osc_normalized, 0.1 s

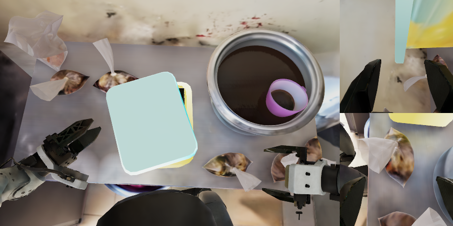R 119 -225 102, 33 66 -68, 94 -28 18, 77. L 274 126 148, 48 -88 -4, -6 1 -100, 50. Camera 115 -7 662, 29 -6 -95, -19 -98 0

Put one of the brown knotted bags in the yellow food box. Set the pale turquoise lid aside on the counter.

[0.032, 0.068, -0.080, -0.006, -0.022, -0.023, -0.85, 0.025, -0.053, -0.006, 0.007, -0.001, 0.030, 0.02]
